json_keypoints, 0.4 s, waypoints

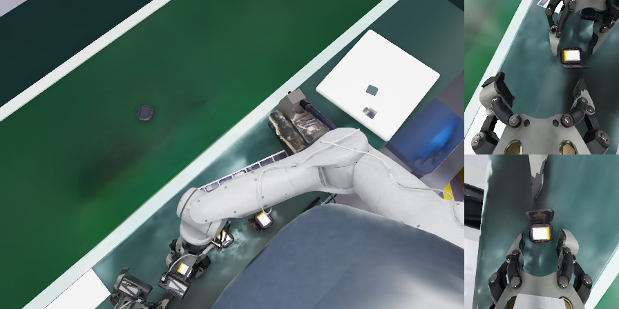R 307 73 15, -15 48 -87, 95 32 1, 68. L 342 159 35, 39 -72 -57, -91 -38 -15, 120. Camera 189 18 1017, 25 -23 -94, -68 -73 0
{"right": {"points": [325.6, 15.6, 119.5, 265.8, 58.8, 15.2, 348.9, 86.5, 15.8]}, "left": {"points": [294.5, 245.2, 103.2, 277.6, 132.1, 24.4, 405.4, 185.4, 44.8]}}

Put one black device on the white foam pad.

{"right": {"points": [322.5, 17.8, 118.4, 274.0, 65.0, 14.6, 332.6, 84.7, 14.6]}, "left": {"points": [296.2, 242.8, 103.0, 279.6, 129.3, 24.5, 407.6, 183.1, 45.1]}}
